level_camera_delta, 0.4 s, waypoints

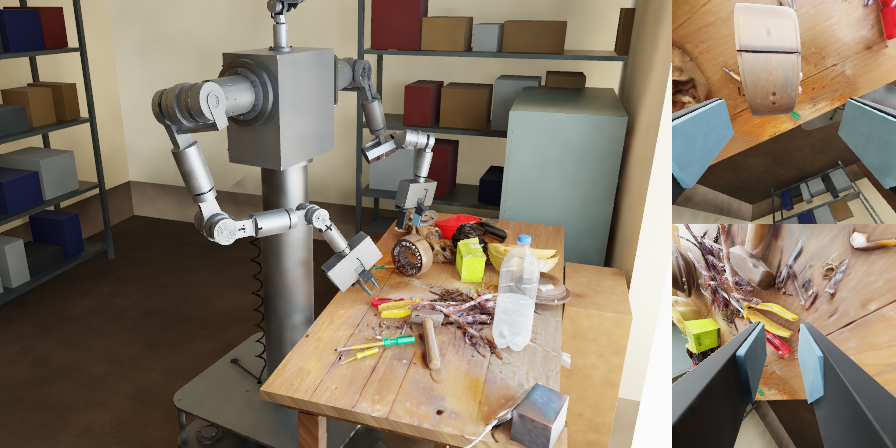R 98 759 1561, 50 82 26, -74 57 -37, 25. L 243 695 1912, -20 98 -3, -68 -16 -71, 82. Base. Camera 879, 0 34 94, 100 0 0

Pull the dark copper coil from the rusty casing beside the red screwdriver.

R500500500500500500501 L499500467499504500501 B499519522
